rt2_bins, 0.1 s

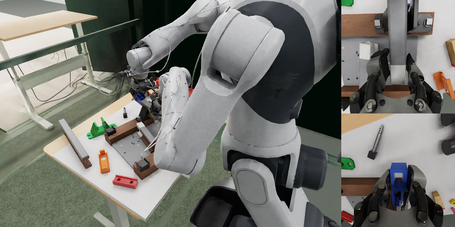R 543 -35 94, 24 -7 -97, -27 -96 0, 31. L 375 33 107, 47 -13 -87, -27 -96 0, 30. Camera -114 660 698, 44 -67 -60, -83 -55 0

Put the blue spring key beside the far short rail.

0 127 129 128 128 128 128 255 128 128 128 128 128 128 255
